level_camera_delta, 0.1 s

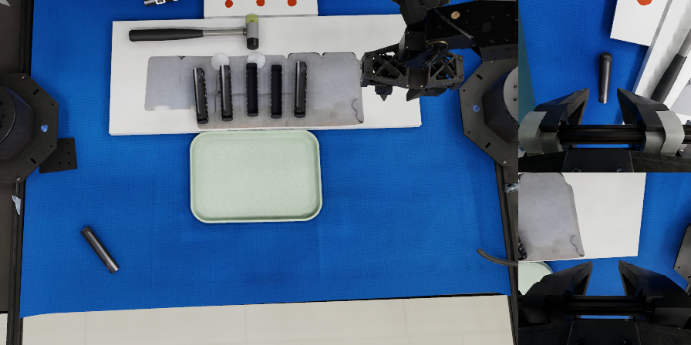R 235 830 298, 0 100 -4, 100 -1 -4, 36. L -173 871 525, 0 100 0, 22 0 -98, 38. Camera 925, 0 98 19, 100 0 0

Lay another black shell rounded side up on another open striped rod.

R500500500500500500499 L492518498499504501503
